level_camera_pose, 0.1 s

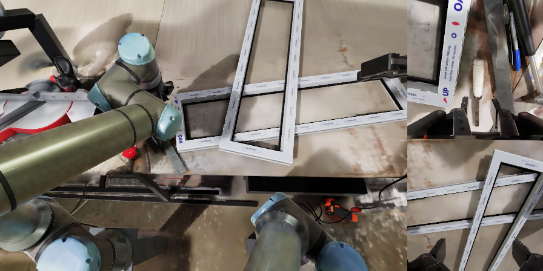R 365 347 298, 1 89 46, -100 0 2, 87. L -184 636 456, -8 97 24, -95 1 -32, 33. Camera 753, -2 90 43, 100 2 0
R591587325501589546400500502087 L454659364492597524405501468033

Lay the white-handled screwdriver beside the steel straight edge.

L454655363492597524405501468033
